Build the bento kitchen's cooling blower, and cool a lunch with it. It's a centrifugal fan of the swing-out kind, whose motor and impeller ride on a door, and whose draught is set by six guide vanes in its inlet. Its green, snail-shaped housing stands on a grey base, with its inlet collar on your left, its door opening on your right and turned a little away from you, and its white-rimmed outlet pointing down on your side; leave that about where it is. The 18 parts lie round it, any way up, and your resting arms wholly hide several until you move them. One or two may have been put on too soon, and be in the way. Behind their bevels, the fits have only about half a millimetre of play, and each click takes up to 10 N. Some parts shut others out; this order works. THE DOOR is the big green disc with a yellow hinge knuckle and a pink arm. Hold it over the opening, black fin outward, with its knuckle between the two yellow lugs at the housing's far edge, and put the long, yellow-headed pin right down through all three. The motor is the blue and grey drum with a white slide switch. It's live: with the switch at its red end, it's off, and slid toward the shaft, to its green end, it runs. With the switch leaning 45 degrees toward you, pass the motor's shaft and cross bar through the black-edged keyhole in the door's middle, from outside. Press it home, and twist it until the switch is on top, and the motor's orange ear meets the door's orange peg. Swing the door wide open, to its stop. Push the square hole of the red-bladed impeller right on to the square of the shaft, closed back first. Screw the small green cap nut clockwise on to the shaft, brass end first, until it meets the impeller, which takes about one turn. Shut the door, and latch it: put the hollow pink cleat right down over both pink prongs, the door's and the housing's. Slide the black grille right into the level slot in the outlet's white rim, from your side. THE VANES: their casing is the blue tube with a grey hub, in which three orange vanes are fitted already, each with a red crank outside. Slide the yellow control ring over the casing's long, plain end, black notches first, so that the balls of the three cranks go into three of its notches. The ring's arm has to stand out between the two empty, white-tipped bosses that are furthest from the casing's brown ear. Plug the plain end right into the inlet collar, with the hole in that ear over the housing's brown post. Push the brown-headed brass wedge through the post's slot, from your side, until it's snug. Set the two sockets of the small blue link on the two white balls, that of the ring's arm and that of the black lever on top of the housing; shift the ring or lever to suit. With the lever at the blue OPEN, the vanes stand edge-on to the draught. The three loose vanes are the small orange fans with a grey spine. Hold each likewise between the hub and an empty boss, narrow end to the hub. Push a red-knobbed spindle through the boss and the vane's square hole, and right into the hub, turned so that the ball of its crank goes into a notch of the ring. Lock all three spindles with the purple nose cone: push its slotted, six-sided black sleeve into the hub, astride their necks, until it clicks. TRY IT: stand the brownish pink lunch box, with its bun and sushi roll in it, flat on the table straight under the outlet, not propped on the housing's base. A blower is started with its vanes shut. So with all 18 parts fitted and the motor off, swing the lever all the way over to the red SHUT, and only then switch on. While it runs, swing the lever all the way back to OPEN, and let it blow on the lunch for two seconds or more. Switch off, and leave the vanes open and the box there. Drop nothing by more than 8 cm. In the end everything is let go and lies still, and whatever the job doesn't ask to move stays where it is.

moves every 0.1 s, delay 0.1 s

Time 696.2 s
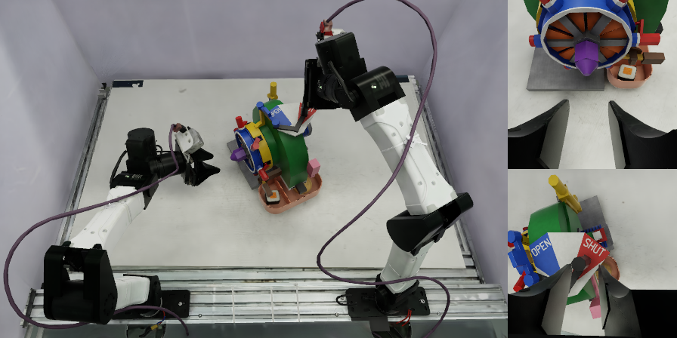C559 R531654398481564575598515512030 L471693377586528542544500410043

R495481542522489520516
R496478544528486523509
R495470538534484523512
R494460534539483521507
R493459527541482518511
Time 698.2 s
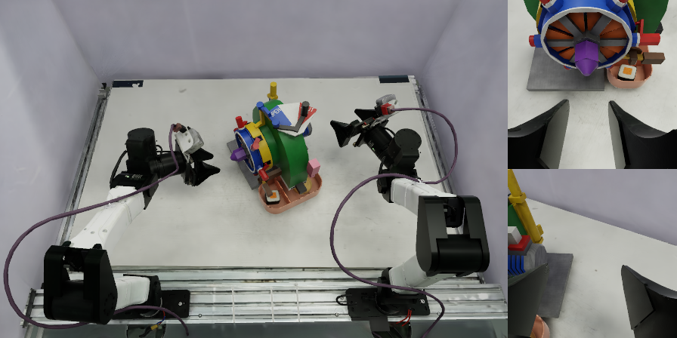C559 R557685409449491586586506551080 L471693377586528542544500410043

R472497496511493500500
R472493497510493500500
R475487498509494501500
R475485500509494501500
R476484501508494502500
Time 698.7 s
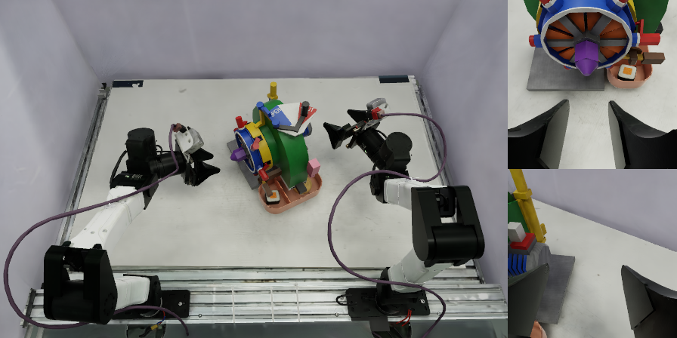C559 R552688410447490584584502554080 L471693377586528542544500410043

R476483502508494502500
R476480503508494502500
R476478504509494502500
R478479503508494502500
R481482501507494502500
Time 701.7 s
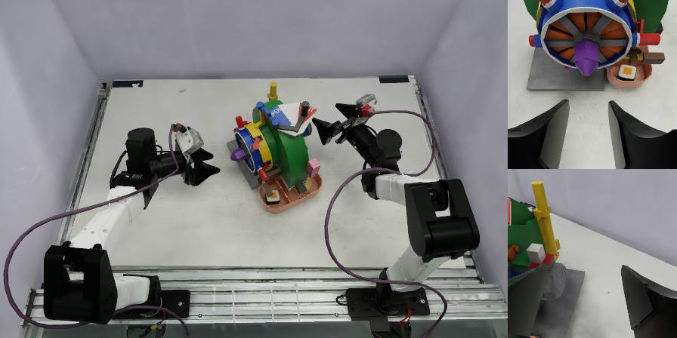C559 R544684411442483580581500559080 L471693377586528542544500410043

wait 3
R497500504
R494499507
R491498511
R489496514
R489496513501500500500
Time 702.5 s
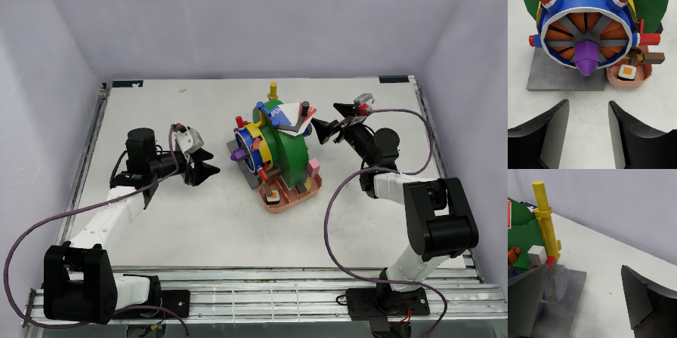C559 R543684412442484580581501559080 L471693377586528542544500410043

R489497509
R488498504501499500500
R489498501
R490497500
R488498499501498499500
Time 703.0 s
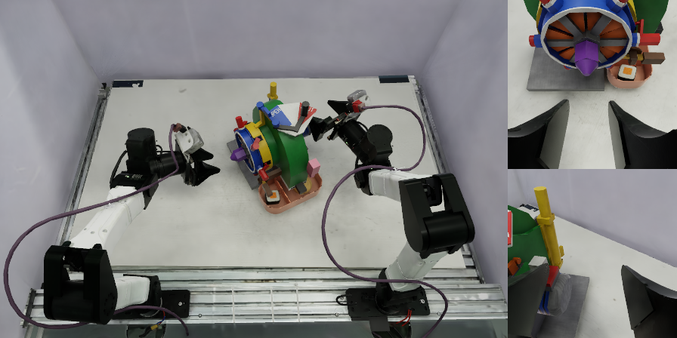C559 R539683414442483580581502559080 L471693377586528542544500410043

R486498497501497499500
R484498495501496499500
R484497494501495499500
R486497495501495499500
R490497496501496499500
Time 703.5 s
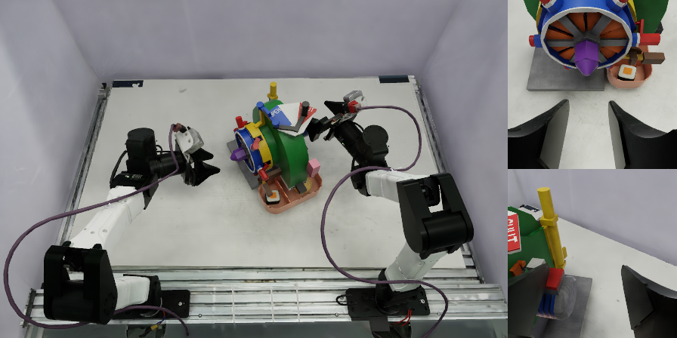C559 R537684413443484580581502558080 L471693377586528542544500410043

R492497497501496499500
R492497497501496499500
R492497497501497499500
R492497497502496499500
R492497497502497499500
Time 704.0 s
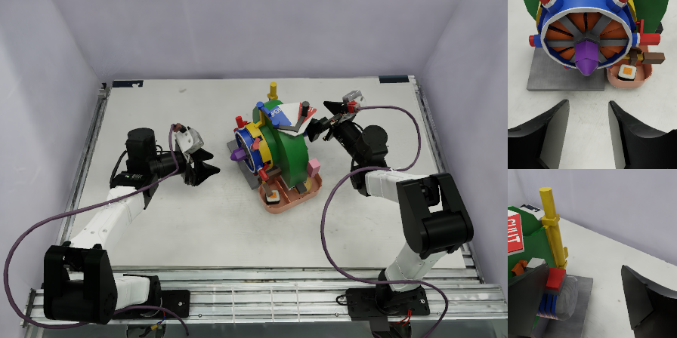C559 R536684413442484580581502559080 L471693377586528542544500410043

R494497497501497499500
R495497498
R496497498
R496497498
R496497497
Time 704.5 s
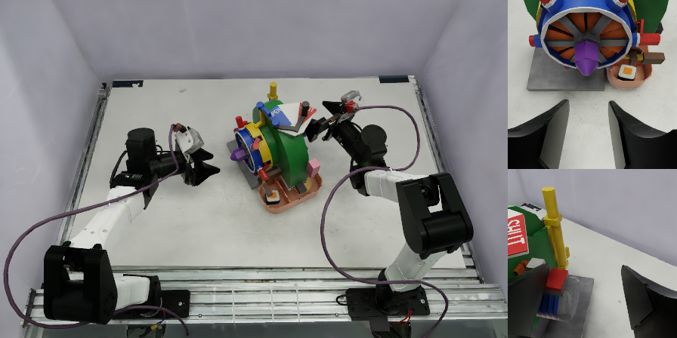C559 R536684413442484580581501559080 L471693377586528542544500410043

R496497497
R496497497
R497497498
R497497498
R497498498
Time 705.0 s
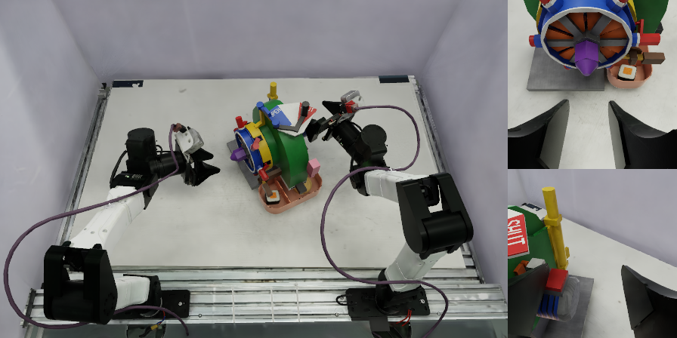C559 R536684413442484580581501559080 L471693377586528542544500410043

R497498497
R497498497
R497497497
R497498498
R497498498
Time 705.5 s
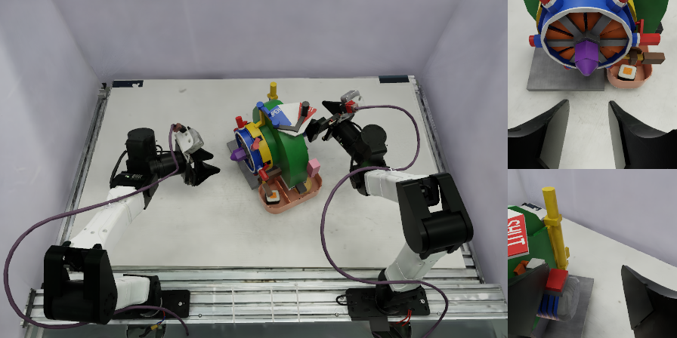C559 R536684413442484580580501559080 L471693377586528542544500410043

R497498498
R497498498
R497498498
R497498498
R497498498
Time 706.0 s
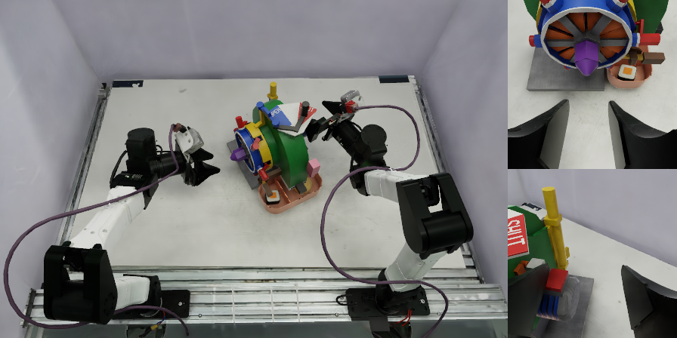C559 R536684413442484580580501559080 L471693377586528542544500410043

R497498498
R497498498
R497498498
R497498498
R497498498
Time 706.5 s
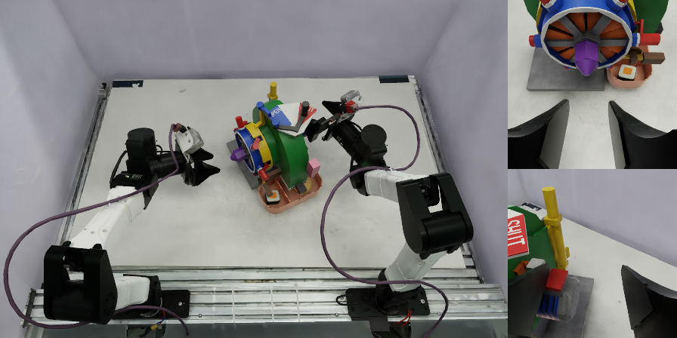C559 R536684413441484580580501559080 L471693377586528542544500410043

R497498498
R497498498
R497498498
R497498498
R497498498
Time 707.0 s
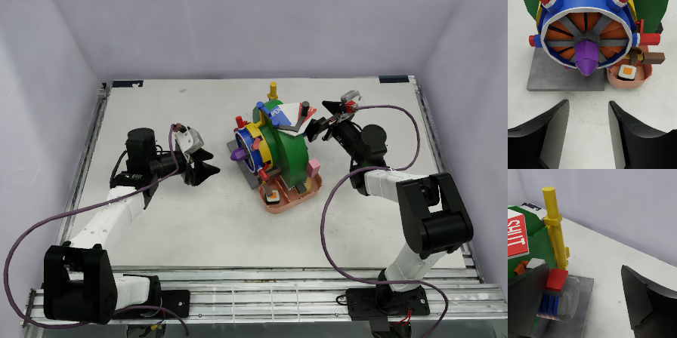C559 R536684413441484580580501559080 L471693377586528542544500410043

R497498498
R497498498
R497497498
R497498498
R497498498
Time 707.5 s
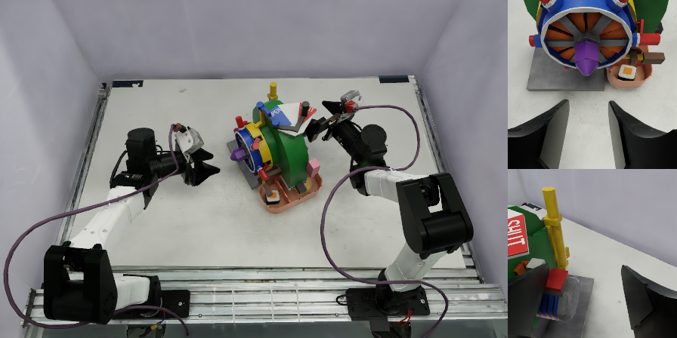C559 R536684413441484580580501559080 L471693377586528542544500410043

R497498498
R497498498
R497498498
R497498498
R497497498
R497498498
R497498498
R497498498
R497498498
R497498498
R497498498
R497498498
R497498498
R497498498
R497498498
R497498498
R497498498
R504498495502499500500
R510497492
R517500485
R524503479501498500500
R536510478497500501500
R545516483493502502500
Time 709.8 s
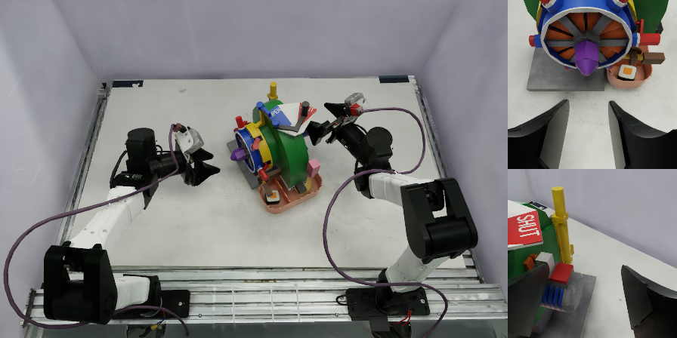C559 R536683408436484575576499565080 L471693377586528542544500410043

R546516495493507503500
R543509505486510505500
R536503511479511507500
R532492516475513508492
R531481523475515508492
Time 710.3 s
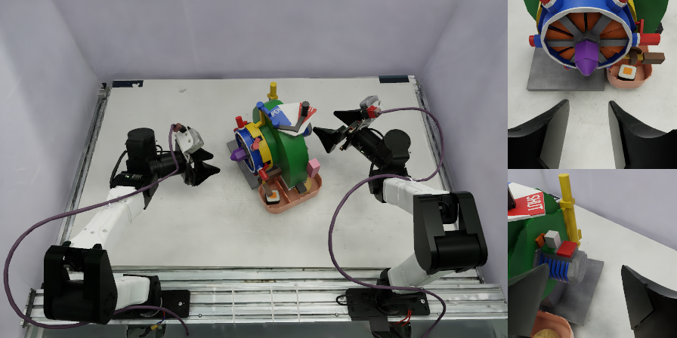C559 R544682404433490574573508568079 L471693377586528542544500410043

R523483523473516507488
R519492522470516505494
R515499520469518503491
R511500517469518501495
R507501513470518499490
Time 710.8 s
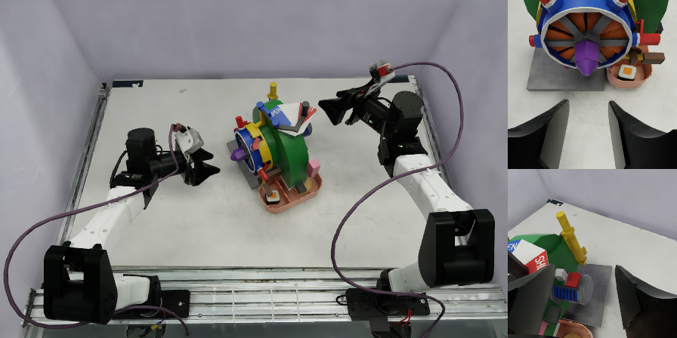C559 R543666409436502577574526561065 L471693377586528542544500410043

R507501511471519496493
R507506509471520493489
R506513508470520491494
R505521506470520488490
R506525504470521485493
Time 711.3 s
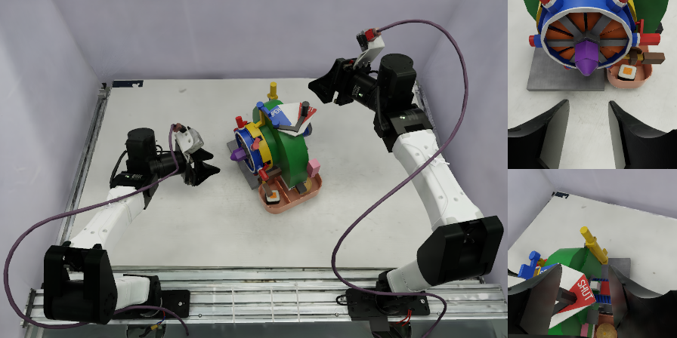C559 R534652408440520577578537551051 L471693377586528542544500410043

R508526499472522481489
R510524495473522479493
R514524491476524476490
R519525490479524475494
R525529495483523477495
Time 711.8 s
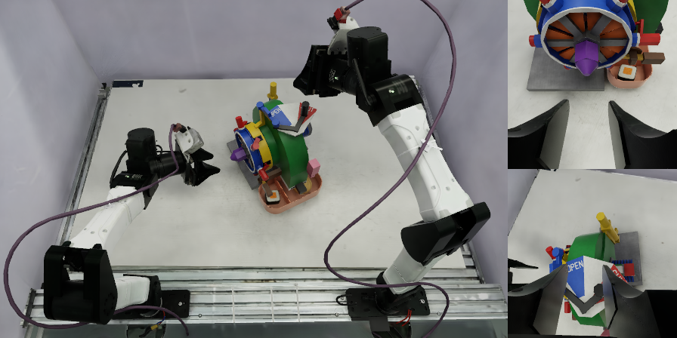C559 R524647402450545574586535537036 L471693377586528542544500410043

R527530497487522479500
R527528501490522481500
R525523504494521483500
R522518507496519485500
R523520511498516488500
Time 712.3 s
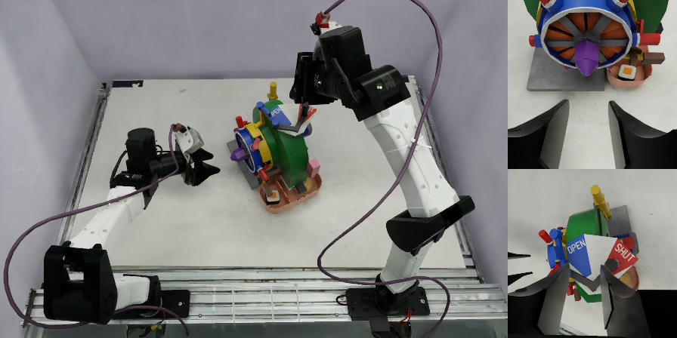C559 R522649395465559573593525525033 L471693377586528542544500410043

R524522515498515490500
R524525517499513491500
R522525517499512492500
R520520517501510493500
R520509517504510495500
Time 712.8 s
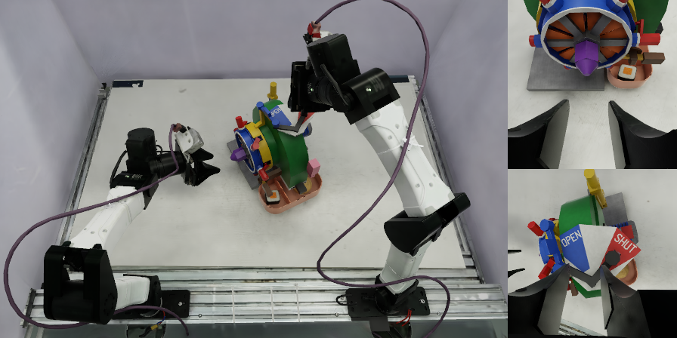C559 R522655393470565570595522521033 L471693377586528542544500410043

R521503517505510496500
R521501516505510496500
R521501516505510495500
R520504516504510495500
R521506516503510495500
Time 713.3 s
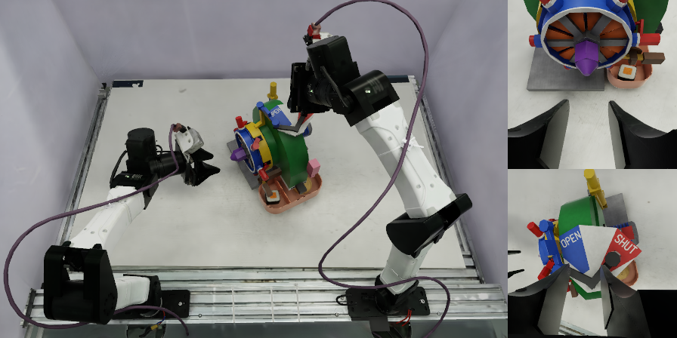C559 R522655394469563571595522521033 L471693377586528542544500410043

R520505515503510495500
R518502513503509495500
R515499510503507496500
R509499505502504497500
R505500503
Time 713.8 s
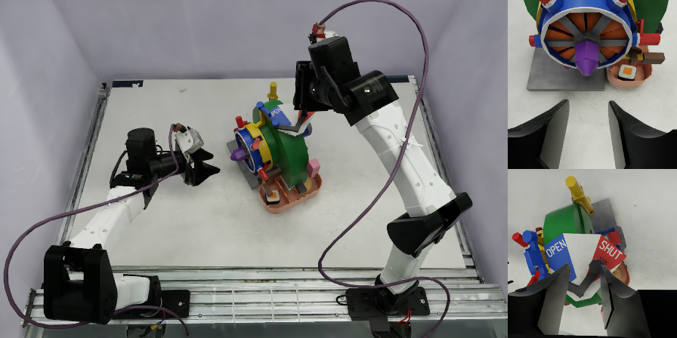C559 R526656397477563574597518515033 L471693377586528542544500410043

R502501501
hold
hold
hold
R499502499
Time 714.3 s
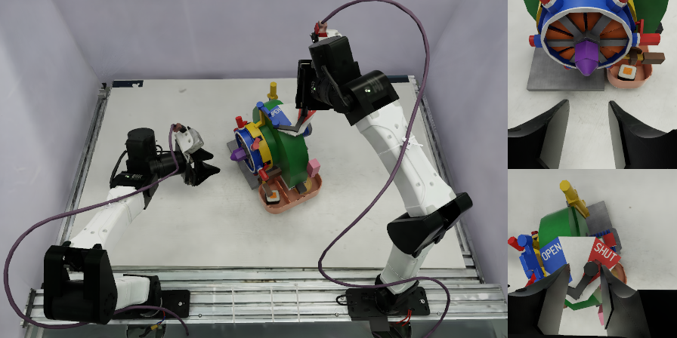C559 R527656398479562575598517513033 L471693377586528542544500410043

R499501499
hold
hold
hold
hold
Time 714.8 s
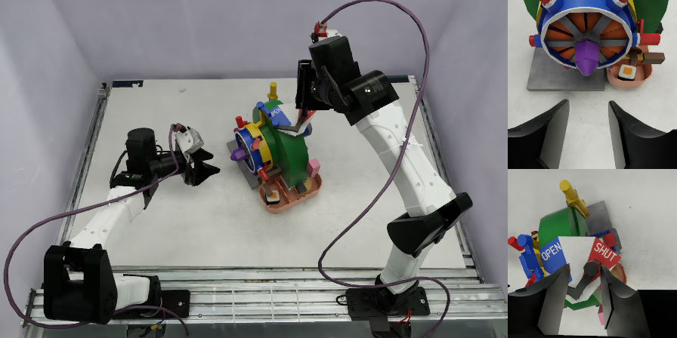C559 R527656398479562575598517513033 L471693377586528542544500410043

hold
hold
hold
hold
hold
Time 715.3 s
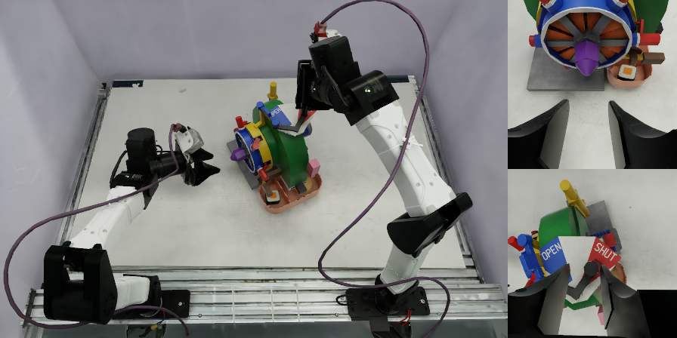C559 R527656398479562575598517514033 L471693377586528542544500410043

hold
hold
hold
hold
hold
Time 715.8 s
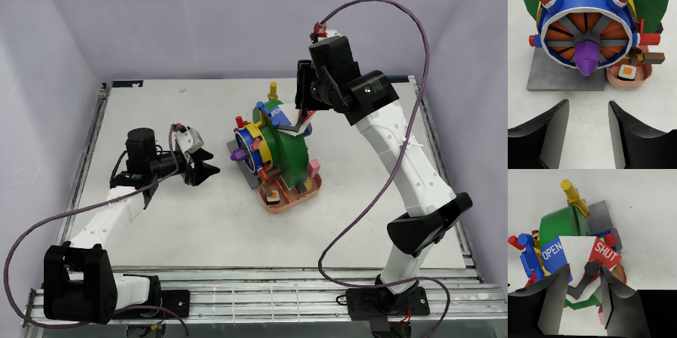C559 R526656398478562575598517514033 L471693377586528542544500410043

hold
hold
hold
hold
hold
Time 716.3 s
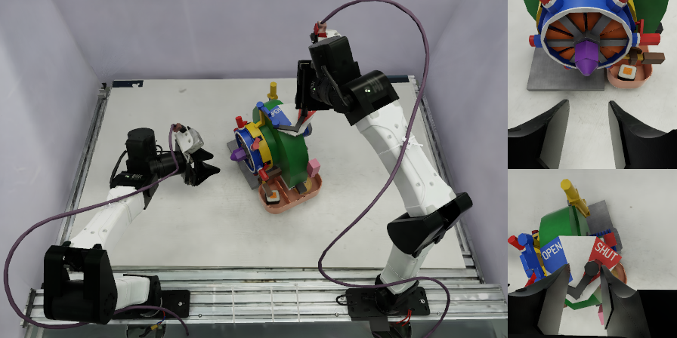C559 R526656398478562575598517514033 L471693377586528542544500410043

hold
hold
hold
hold
hold
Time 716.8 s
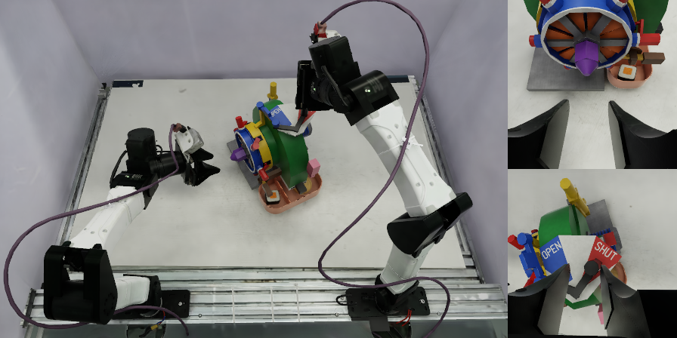C559 R527656397479563575598517514033 L471693377586528542544500410043

hold
hold
hold
hold
hold
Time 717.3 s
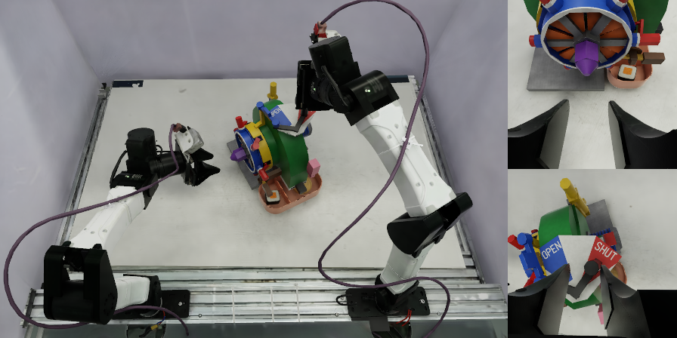C559 R527656397479563575598517514033 L471693377586528542544500410043

hold
hold
hold
hold
hold
